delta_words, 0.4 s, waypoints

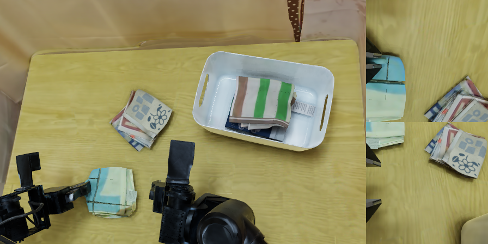R -190 765 67, -28 91 30, 94 33 -10, 45. L -440 822 76, 30 88 37, 95 -33 1, 10. Camera 860, -19 94 28, 98 20 0

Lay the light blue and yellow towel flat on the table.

R right 0 tipaway 0 close 1 L left 1 down 1 tipaway 0 open 15
